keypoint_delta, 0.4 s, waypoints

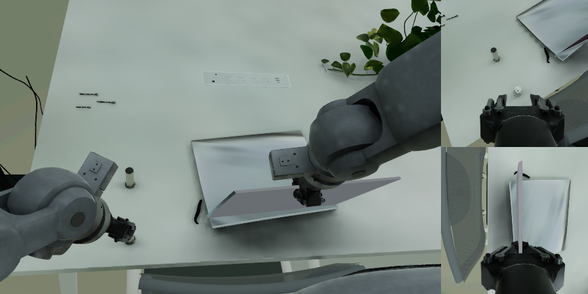R 249 640 388, 9 95 30, -16 -28 95, 6. L -91 715 330, 17 91 37, 91 0 -41, 51. Camera 847, 12 79 60, 99 -15 0

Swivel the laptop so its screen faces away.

R505512496501498509502501498 L500500500504500498496500501
